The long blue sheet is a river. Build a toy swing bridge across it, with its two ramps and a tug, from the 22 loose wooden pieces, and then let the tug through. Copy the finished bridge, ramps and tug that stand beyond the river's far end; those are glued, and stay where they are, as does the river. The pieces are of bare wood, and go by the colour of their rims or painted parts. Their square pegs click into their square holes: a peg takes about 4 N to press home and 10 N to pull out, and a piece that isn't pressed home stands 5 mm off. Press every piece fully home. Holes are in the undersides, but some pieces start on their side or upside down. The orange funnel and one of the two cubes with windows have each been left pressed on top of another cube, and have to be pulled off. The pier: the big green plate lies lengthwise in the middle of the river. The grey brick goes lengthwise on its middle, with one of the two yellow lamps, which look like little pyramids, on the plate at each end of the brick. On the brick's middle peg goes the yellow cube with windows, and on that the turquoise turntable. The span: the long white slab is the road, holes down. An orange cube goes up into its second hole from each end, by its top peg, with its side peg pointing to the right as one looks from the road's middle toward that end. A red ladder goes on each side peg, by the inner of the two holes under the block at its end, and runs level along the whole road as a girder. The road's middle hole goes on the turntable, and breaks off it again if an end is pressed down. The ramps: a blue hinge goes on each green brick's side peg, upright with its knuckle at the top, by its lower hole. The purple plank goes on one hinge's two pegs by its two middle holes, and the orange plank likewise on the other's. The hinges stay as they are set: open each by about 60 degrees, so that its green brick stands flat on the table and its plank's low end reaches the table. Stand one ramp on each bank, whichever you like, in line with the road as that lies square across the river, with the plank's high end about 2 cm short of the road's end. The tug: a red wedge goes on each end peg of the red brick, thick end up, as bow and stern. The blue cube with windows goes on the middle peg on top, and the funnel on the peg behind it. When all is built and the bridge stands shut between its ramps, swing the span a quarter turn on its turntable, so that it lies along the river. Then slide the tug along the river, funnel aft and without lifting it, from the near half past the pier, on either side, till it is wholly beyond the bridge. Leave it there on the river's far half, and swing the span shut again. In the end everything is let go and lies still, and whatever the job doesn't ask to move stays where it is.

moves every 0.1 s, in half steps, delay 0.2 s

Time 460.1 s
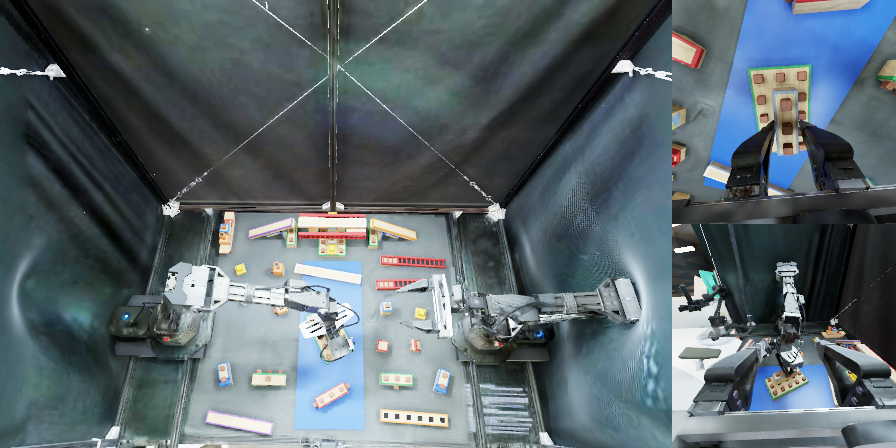C563 R536729310400497500500503600067 L493795308507599484410500457031

L503486506
L501488506
L502488504
L501488506
L501488506
L502488500
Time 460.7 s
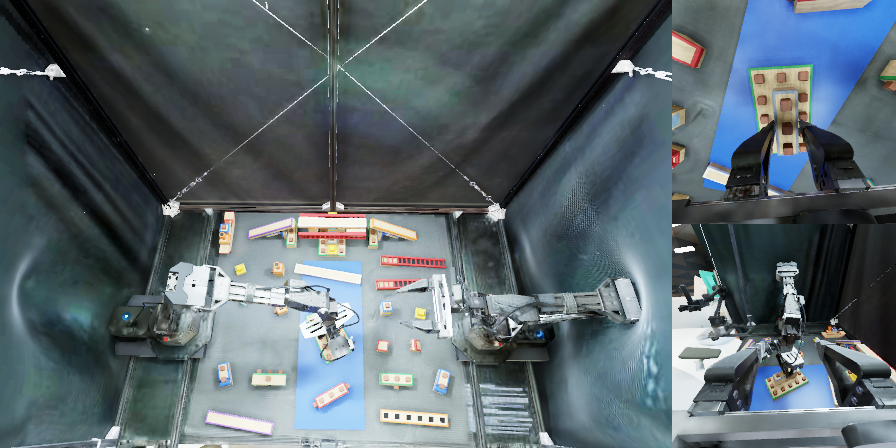C563 R536729310400497500500503600067 L493795308507598484410499457031

L502488500
L500494498
L502494498
hold
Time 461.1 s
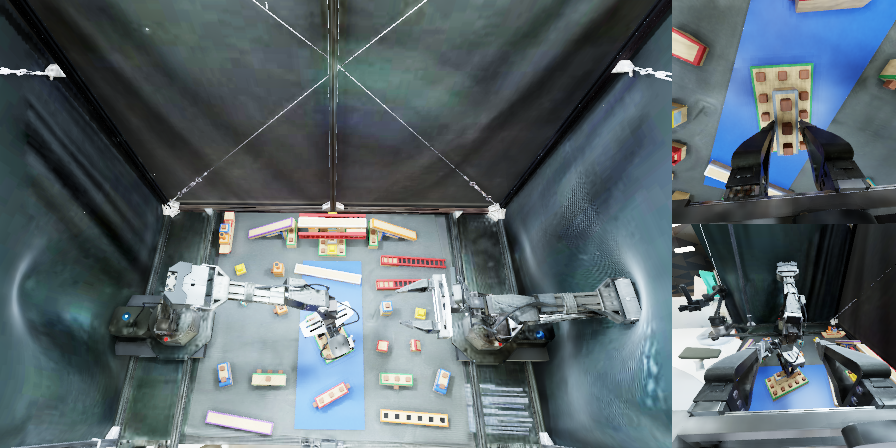C563 R536729310400497500500503600067 L494794308508598484410500457031

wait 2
L502498500
L504500502
L504502500
L504504502
L502506502500498500490
L502510502
L500516502500498504490
L498518502
L496522502501498506490
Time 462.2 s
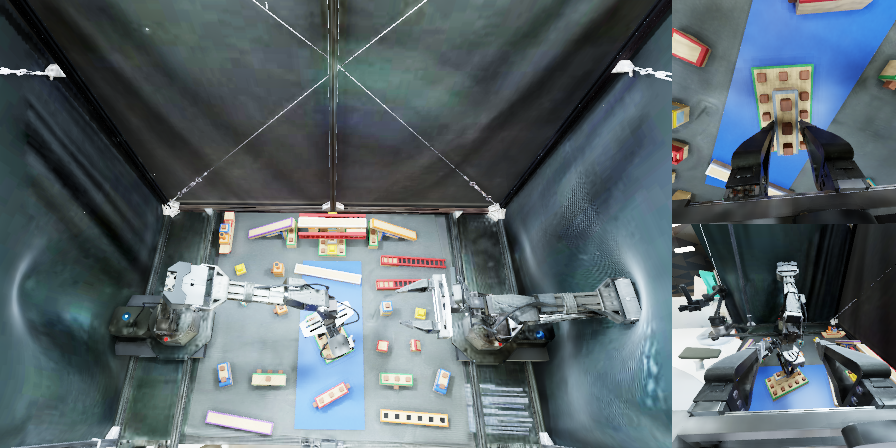C563 R536729310400497500500503600067 L494794308508598484410500457031

L496526502501498506490
L496524502
L498520502
L496524502
L495530506
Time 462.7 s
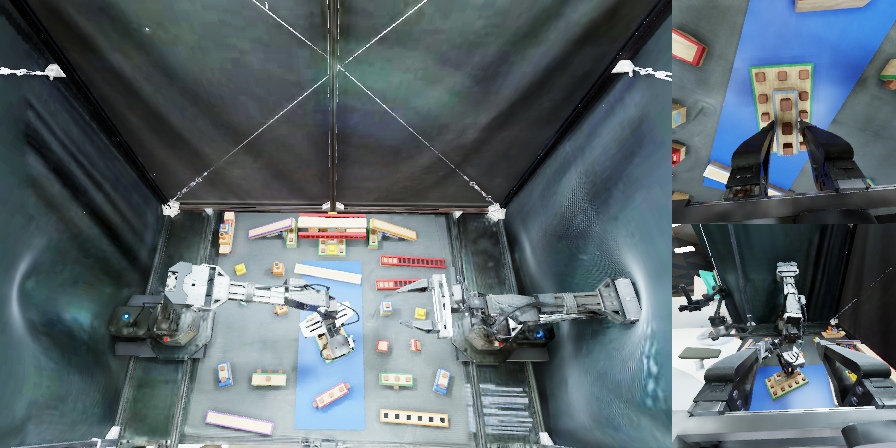C563 R536729310400497500500503600067 L494795308507598484410499457031

L491534505501500506490
L487536505501502506490
L487538505501502506490
L483546506503502506490
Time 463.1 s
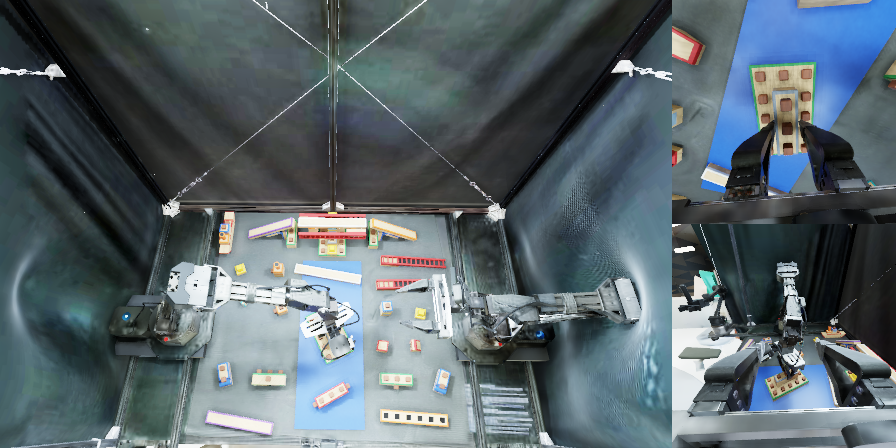C563 R536729310400497500500503600067 L494797309507598484410499456031

L483550508503502506490
L483552508503502508490
L483546506503502508490
L483542508503502508490
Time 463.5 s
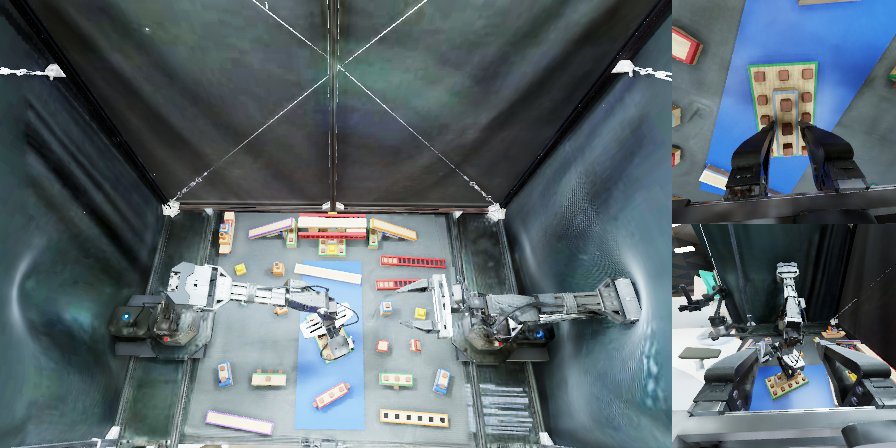C563 R536729310400497500500503600067 L494798309508598484410500456031

L487534507501502508490
L489526505501500506490
L496514504500500504490
L498504500498500502490
L500500500
L502494498498500500490
L502496500
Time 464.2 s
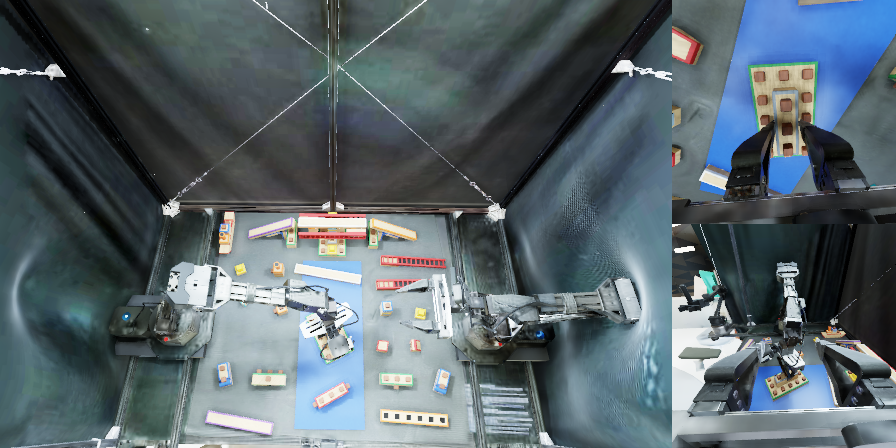C563 R536729310400497500500503600067 L493798309508598484410500457031

L504496498
L504496498
L504496500
L504496498
L506496501
L504498500
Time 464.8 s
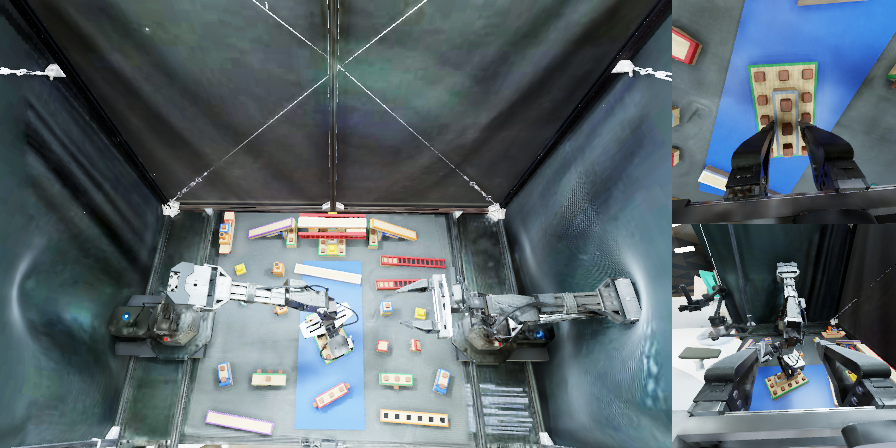C563 R536729310400497500500503600067 L493798308507598484410500456031

hold
L504498500
hold
hold
hold
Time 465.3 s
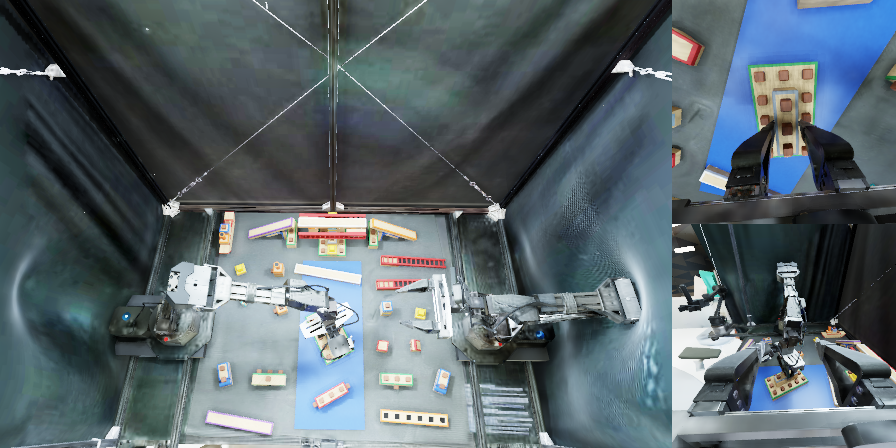C563 R536729310400497500500503600067 L494798308508598483410500456031

hold
L496510502
L494516503502500502490
L488526503503500506490
L482536504503500508490
L480540504503500510490
L476548504505502513490
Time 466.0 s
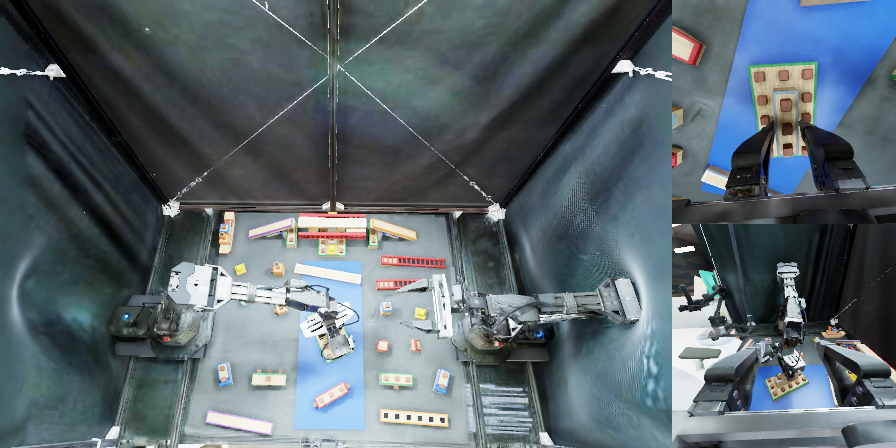C563 R536729310400497500500503600067 L494798309509598484410501457031

L472554503505502513490
L469560505507502515490
L471558505505502513490
L471556505505502513490
L476548504503502512490
L480536500503500510490
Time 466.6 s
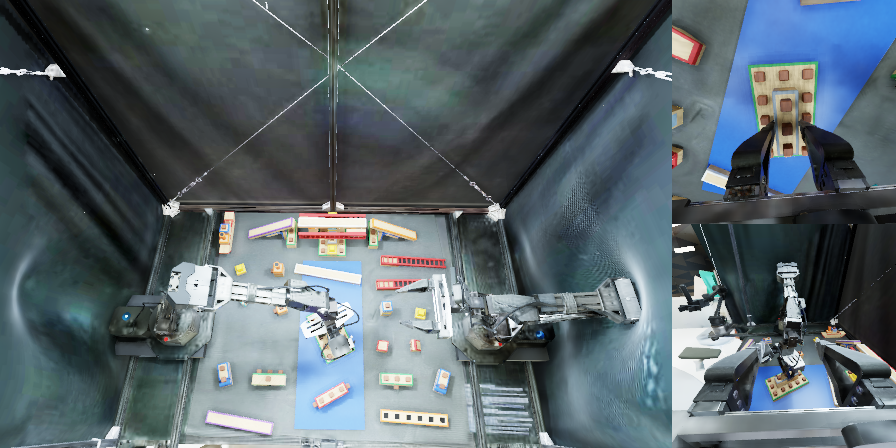C563 R536729310400497500500503600067 L494798309508598485410501457031

L486522499501500506490
L492506495500500504490
L494502495500500502490
L495498493
L497498494
L499500494
L499500494
L497500494
L499500494
L499502494
L499502494
L498500496
L500500496
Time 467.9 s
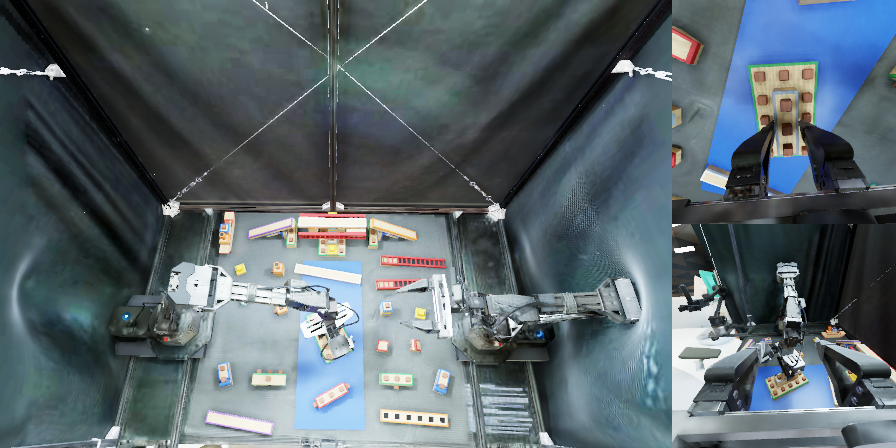C563 R536729310400497500500503600067 L494798309508599485410500457031

hold
hold
hold
hold
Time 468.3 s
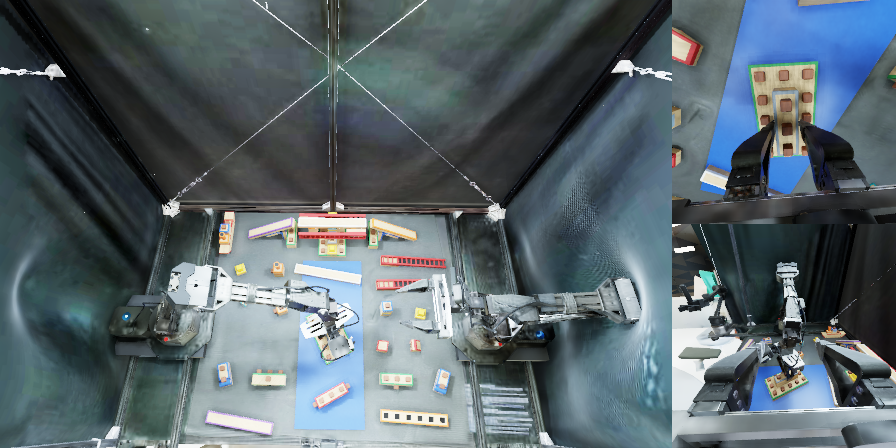C563 R536729310400497500500503600067 L494798308508599485410500457031

L504478500498498496490
L508460499498500496490
L510434497501514494490
L510416497501528494490
L509426493503544494490
L505442490502556496490
L505470490500554498490
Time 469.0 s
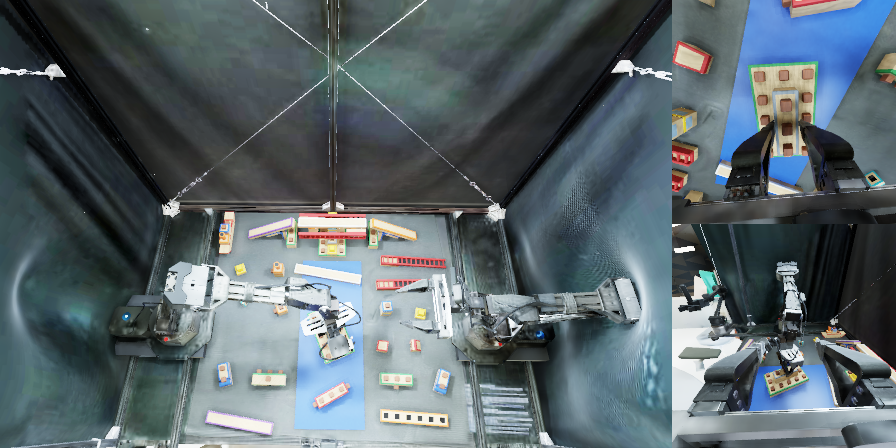C563 R536729310400497500500503600067 L495789308506598484405501470031

L503492490500548498490
L501526494500530500490
L499554494500516502490
L496556496500506504490
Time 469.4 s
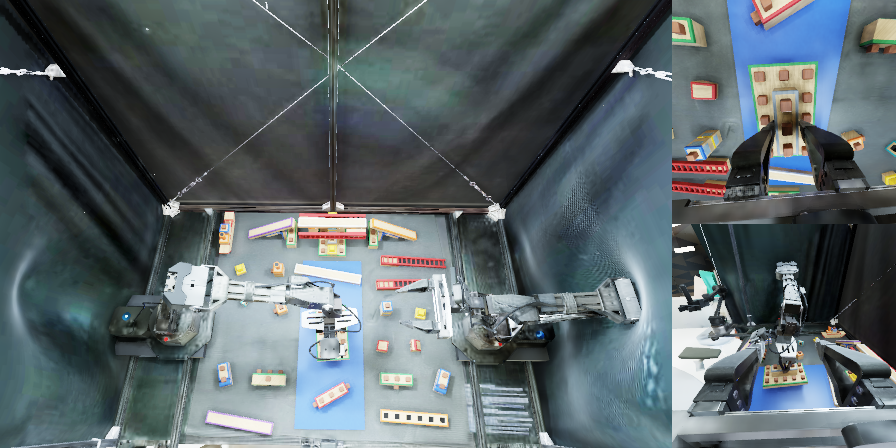C563 R536729310400497500500503600067 L496786307503599483400503498031

L488552497499504506490
L488532499
L488520499
L490512497
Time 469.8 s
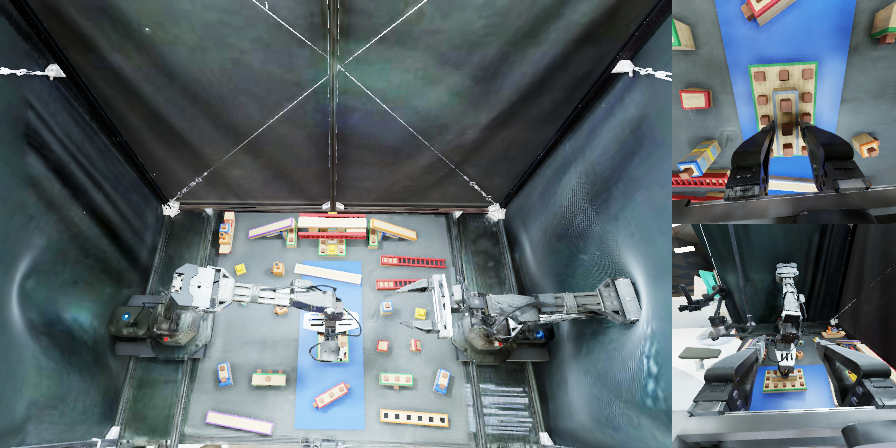C563 R536729310400497500500503600067 L497793307502599483400503500031

L490510499
L490510497
L490510499
L492508497
L494506499
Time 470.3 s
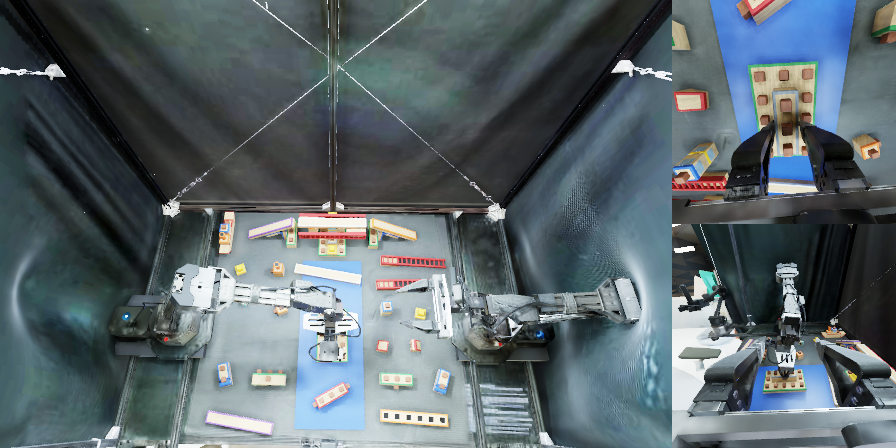C563 R536729310400497500500503600067 L496794307501599483400502501031

L496504498
hold
hold
hold
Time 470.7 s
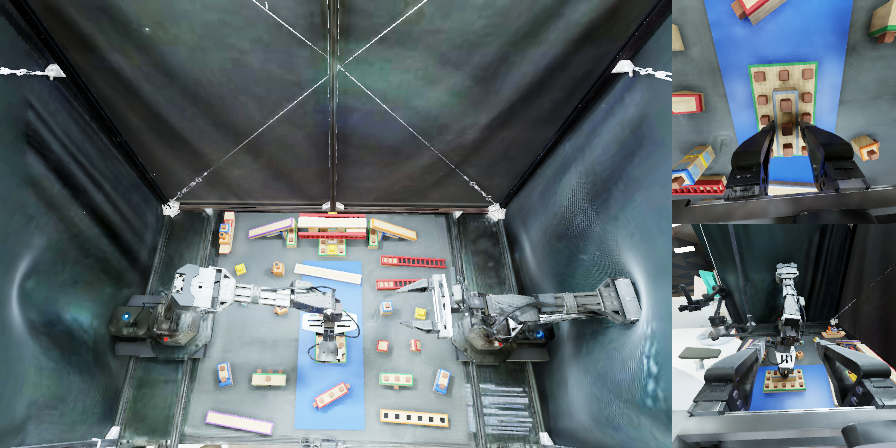C563 R536729310400497500500503600067 L495795306501599483400501501031

hold
L500508498
L500516502
L500522500
L500522502
L500512500
L502506500
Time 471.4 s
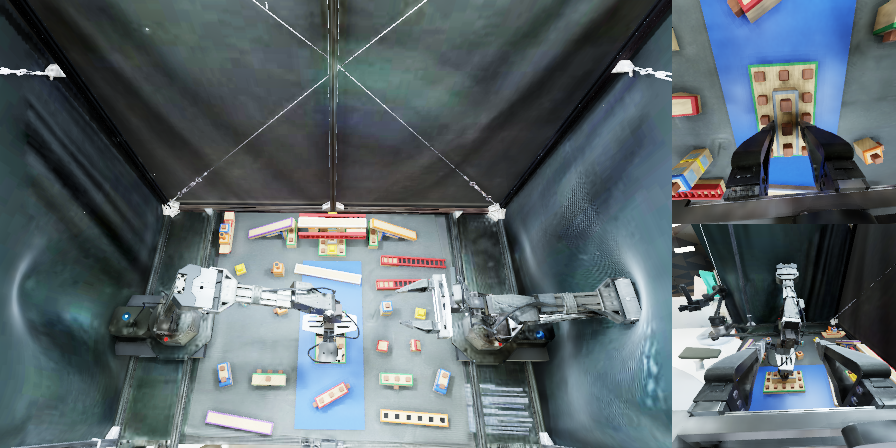C563 R536729310400497500500503600067 L495798306501599483400501501031

hold
hold
hold
R496514504501500492487 L502502500500500500523
R493528507501502486487 L500502502500500500523
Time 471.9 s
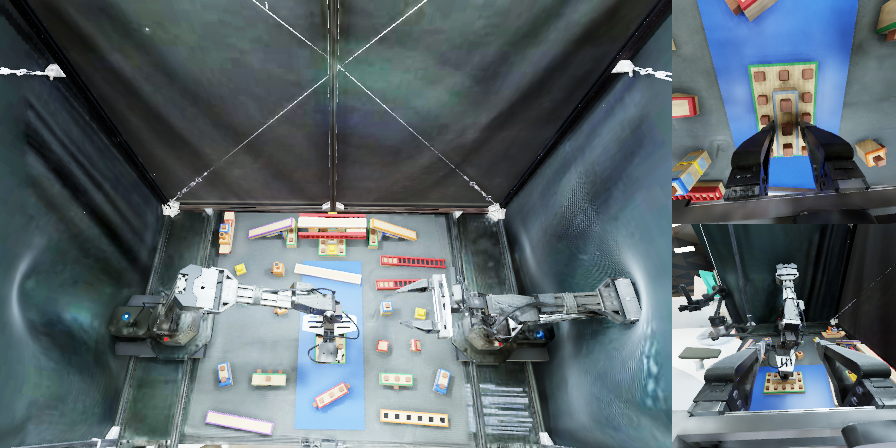C563 R536729310400497500500503600067 L495798306501599483400501501031

R487560515501506466492 L500502500498500500520
R484588525503508452500
R491606531502510440500
R499614534502510434500
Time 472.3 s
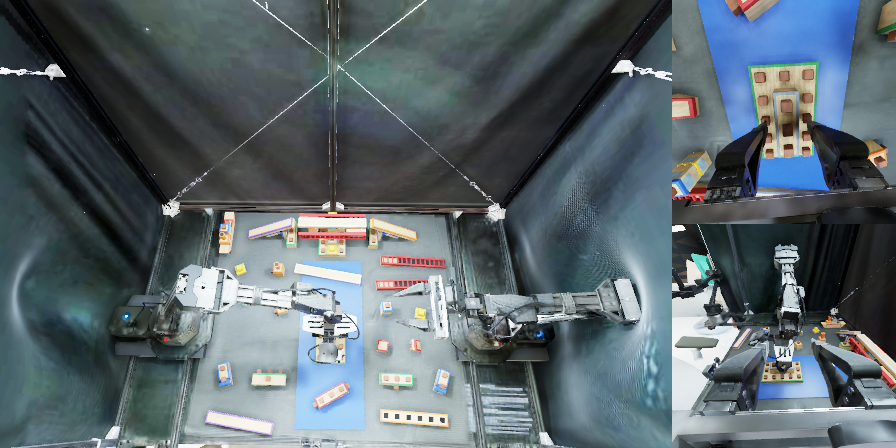C563 R534739311401515501502501600054 L496798306501598482400501501053

R513614535500508432500 L505474507500500498500
R525610535498510432500 L511448509501500494500
R539602532493512431500 L513410515501498494500
R549596531493510431500 L512376519501498492500
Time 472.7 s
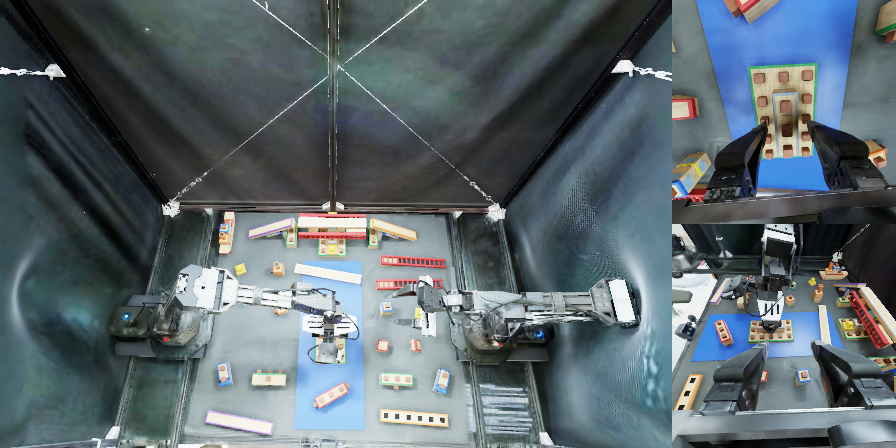C563 R536760317416554507506497600054 L495797306500598482400500502053

R561586530493510431500 L498370546503494492500
R570578527492510433500 L483376571505490492500
R579566520490510433500 L460418607507484495500
R583556518490510433500 L443454629509482495500
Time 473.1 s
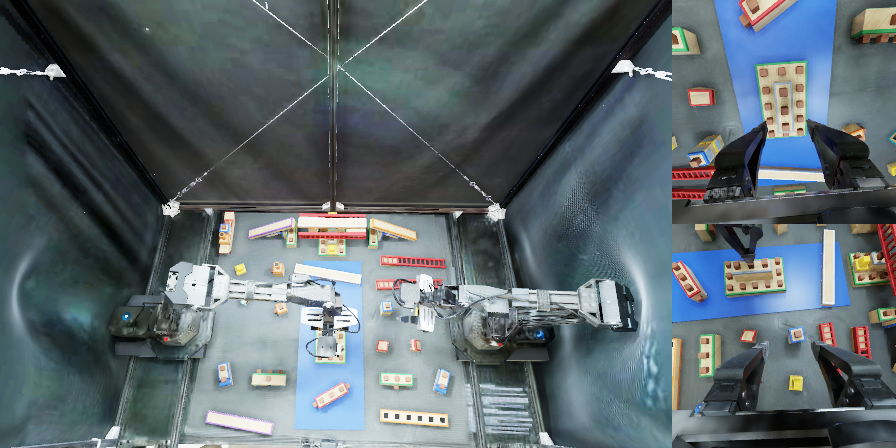C563 R546778321447585508511498599054 L494780311501599483400501501053

R583540516488510437500 L421488637508482497500
R581530512488512441500 L409502632508482499500
R564532508490510453500 L398506619508482499500
R546540504491506465500 L391510610508482501500
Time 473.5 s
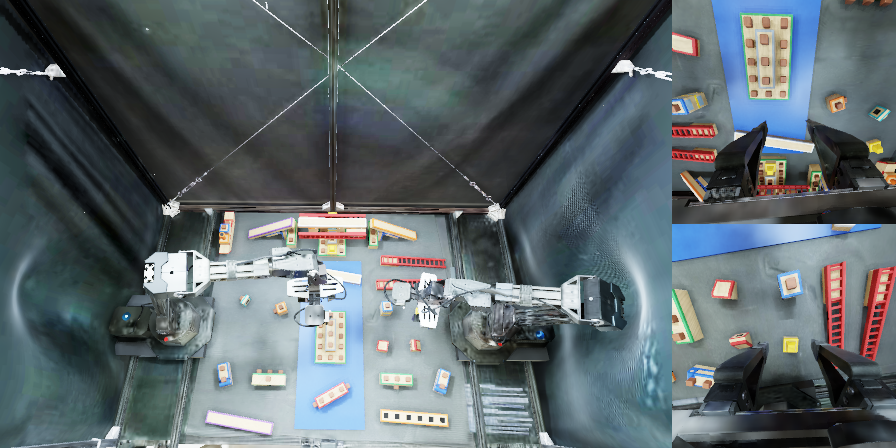C563 R563789324489599502516499599054 L480777335504599488401503490053

R524536504496504484500 L380516599508484503500
R512530503499502494500 L373518592508484503500
R508516501 L368520580508482503500
R508508499 L365522569508482503500
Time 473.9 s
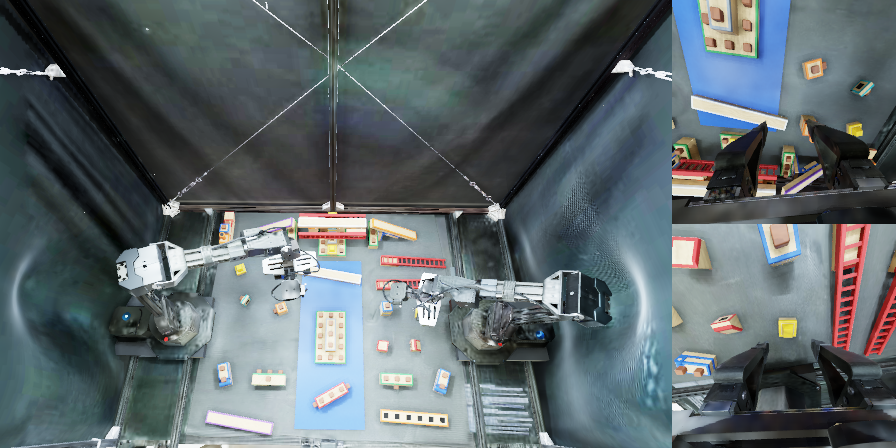C563 R566794324500600500518500598054 L459780352504600492402502481053

R510502499 L358526555508484503500
R510502499 L353530542508484505500
R508502499 L361534529508484505500
R508502499 L368536518505486507500
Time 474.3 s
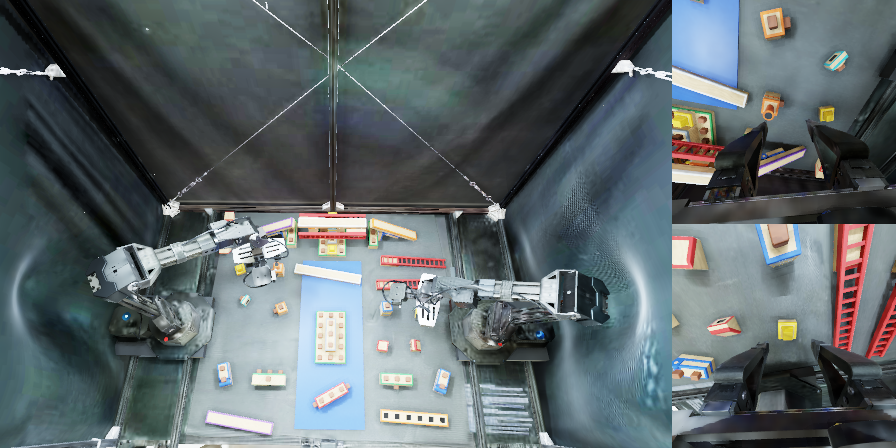C563 R566795324500600500518500598054 L438783360503600497404502473053

R504500500 L403546507504490504500
L432556502502492504500
L464552499
L482542500
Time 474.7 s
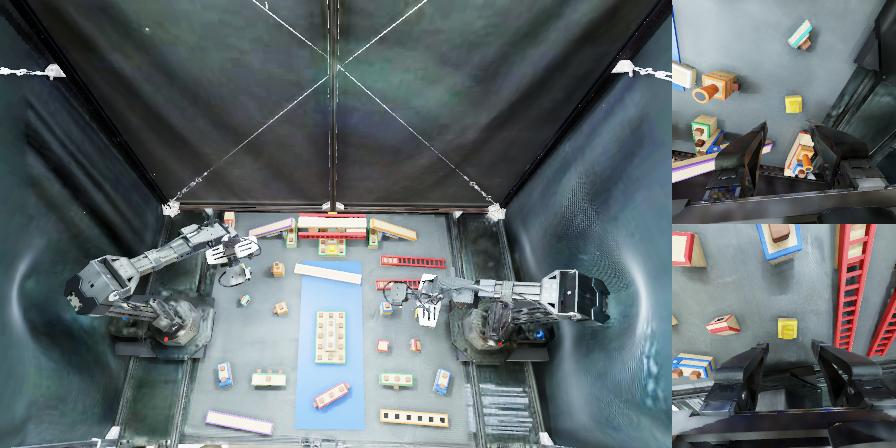C563 R567795324500600500518500598054 L421790362502600500406502466053

L490528499
L490518499
L490512499
L490510499
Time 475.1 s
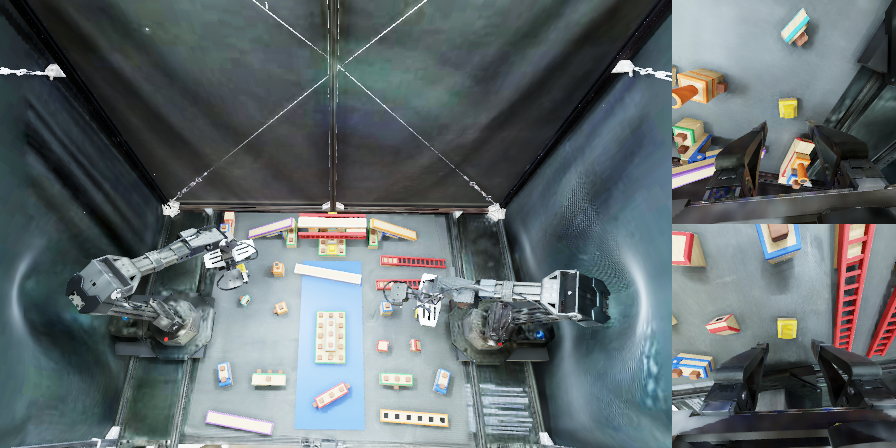C563 R567795324500600500518500598054 L420794362503600501406503466053

L490510497
L490508499
L492506499
L494506497
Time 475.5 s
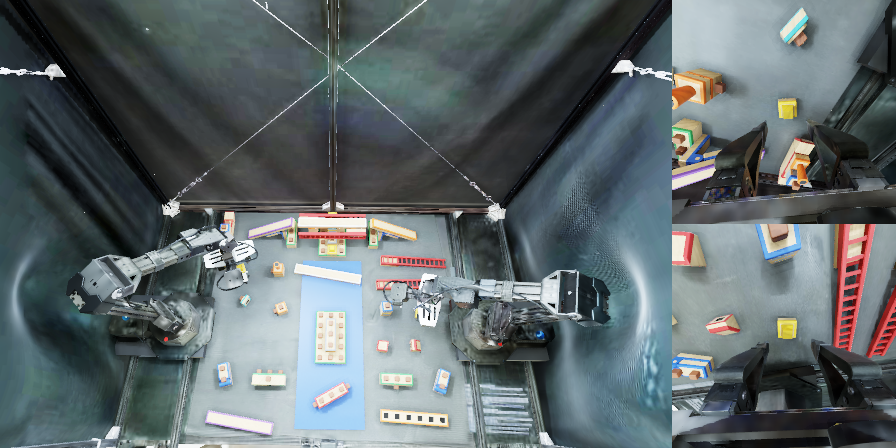C563 R567795324500600500518500598054 L419794362502600501406502466053

hold
hold
hold
hold
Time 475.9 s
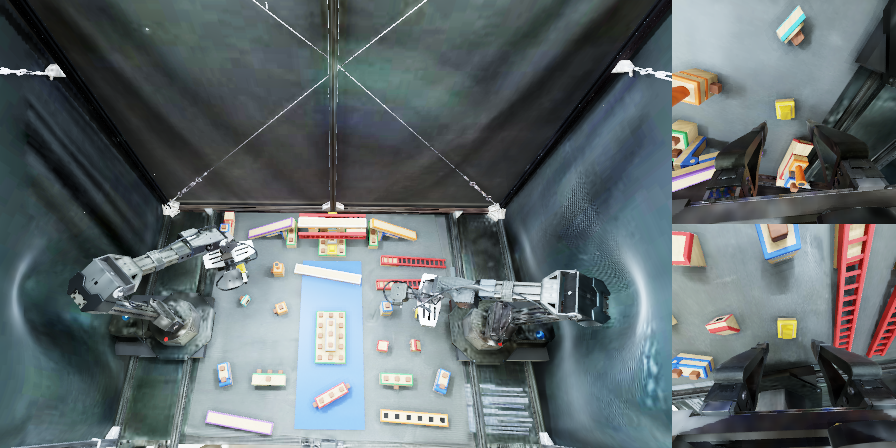C563 R567795324500600500518500598054 L418795362501600500406501466053

R500512500 L500512500
R500524498500502500500 L502524500
R500542500 L500542502
R498554500500504500500 L498552502
R500546498 L500544502
R500534498 L498532502
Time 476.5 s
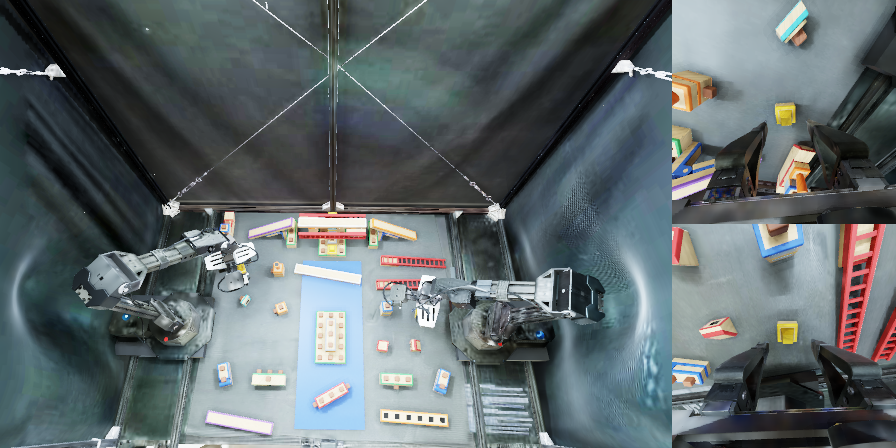C563 R567801324500600500519500598054 L418801362501600500406500466053

R498518498 L500516502
R500508498 L498506500
R500502496
R502502496
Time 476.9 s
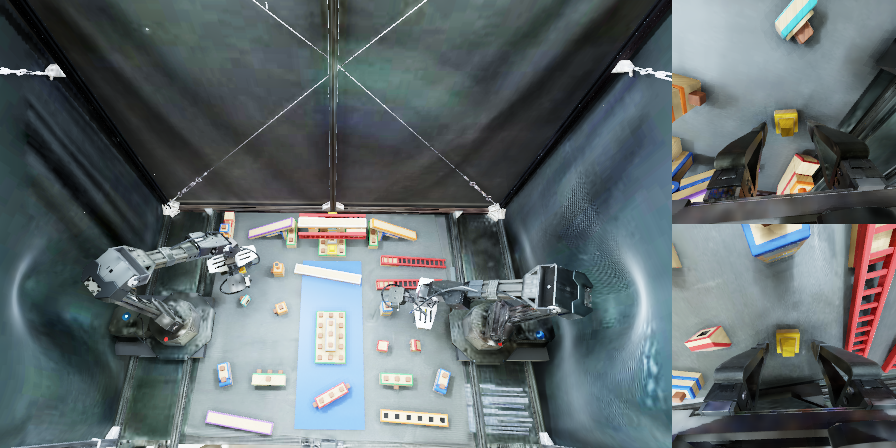C563 R566805325500600500519500598054 L418805362501600500406501465053

hold
hold
hold
hold
hold
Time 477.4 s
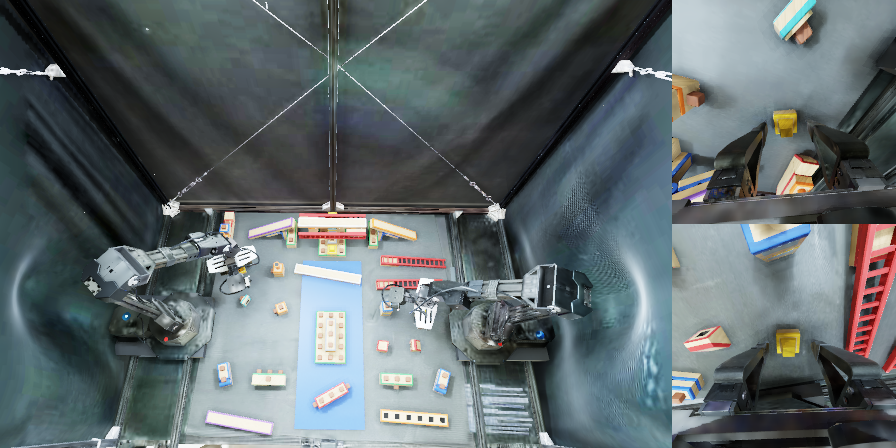C563 R567805324500600500520500598054 L418805362500600500406500465053

R498498500500500500460 L502500500500500502460
R498500498500500500460 L502500500500500502460
R500500500500500500460 L502500500500500500460
R498500500500498500471 L504500500500498500470
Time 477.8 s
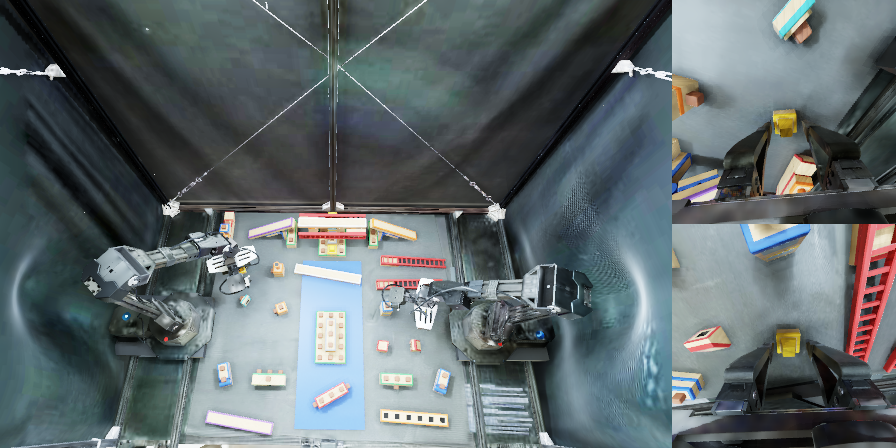C563 R567805324500600500520500598030 L418805362500600500406500466030

R500500500500498500471 L504500500500498500470
R500498500500500500471 L502500500500498500470
R492480503500500502490 L509478507502500498490
R483464506502500504490 L513456511504500496490
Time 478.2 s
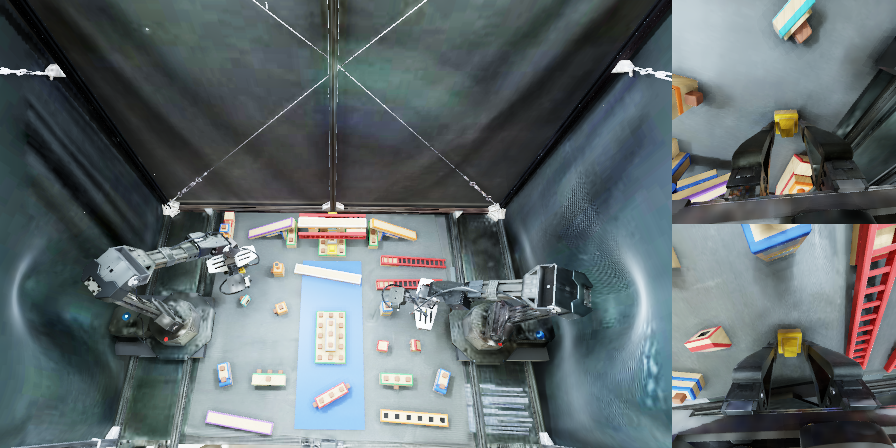C563 R567805324500600500520500598030 L418805362500600500406500465030

R477434514503502508490 L513418511505500494490
R478412518503506508490 L509394507
R472410540505514511490 L538388506502506496490
R466416561505522513490 L570392507502510496490
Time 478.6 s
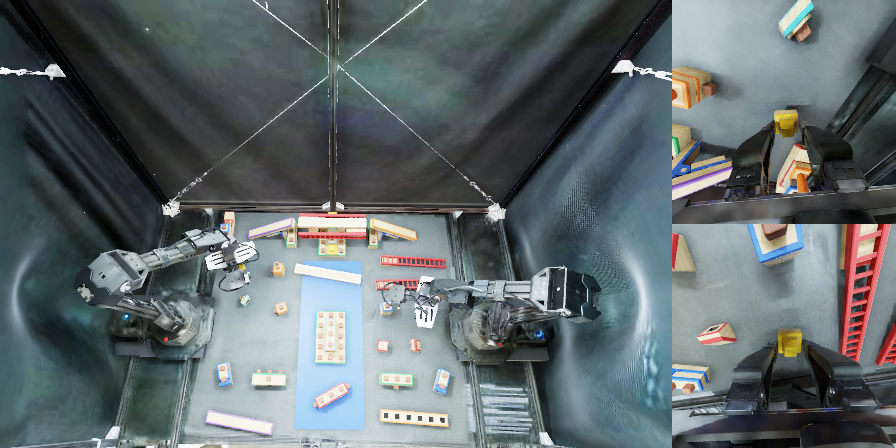C563 R565797325499600500521500598030 L419795363501600501407501464030

R472436562505524513490 L610424500500516498490
R481450554505522511490 L631456492500516500490
R488466537503514506490 L643478479500518500490
R491478527502510504490 L646486468500518498490
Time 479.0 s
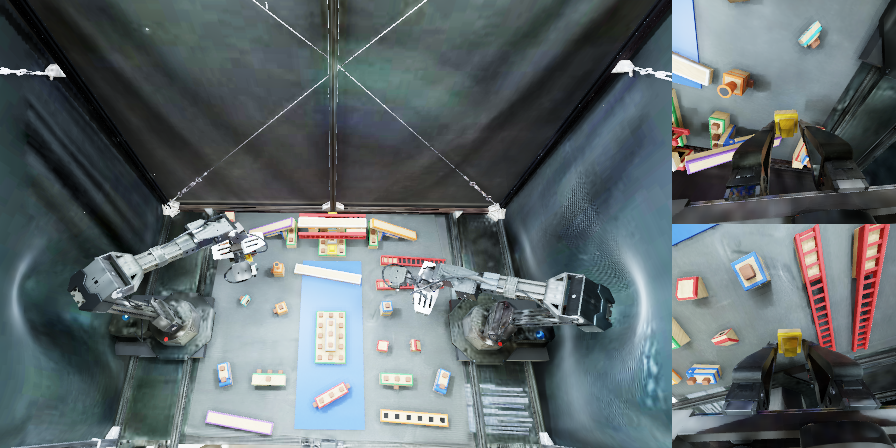C563 R562786333493600503533499594030 L434781363501600500404501471030

R492486517502506502490 L641492455500518498490
R493490511 L638496447500518498490
R491492509 L633500434500518498490
R491492509 L628504424500518498490
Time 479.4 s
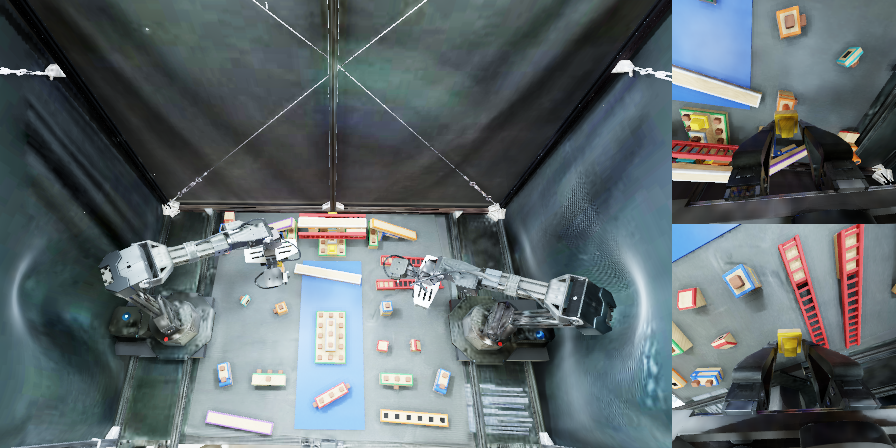C563 R562784335493600503536499593030 L458781356500600500402500482030

R491490509 L623502413500516498490
R493492509 L618502405500516496490
R493494507 L608502400500516496490
R495496508 L600502395501516494490
